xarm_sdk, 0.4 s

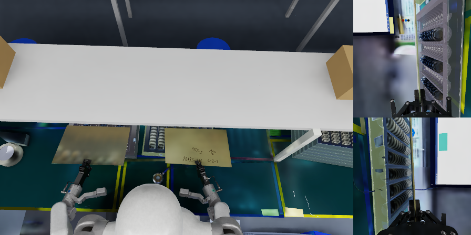R 329 -164 121, 91 34 -25, 26 0 96, 2. L 323 387 127, 95 -19 -25, -25 0 -97, 2. Camera 46 -43 1290, 42 -1 -91, 2 -100 2
right.set_servo_cartesian([329.4, -164.3, 121.4, 104.5, -5.0, 109.3])
right.set_gripper_position(23)
left.set_servo_cartesian([322.9, 387.0, 126.9, -104.3, -2.7, -100.5])
left.set_gripper_position(22)

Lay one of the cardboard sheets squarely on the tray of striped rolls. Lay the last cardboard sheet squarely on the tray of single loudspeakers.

right.set_servo_cartesian([365.8, -126.5, 123.4, 104.5, -5.4, 108.8])
right.set_gripper_position(0)
left.set_servo_cartesian([362.8, 379.0, 128.1, -104.4, -2.8, -100.5])
left.set_gripper_position(0)
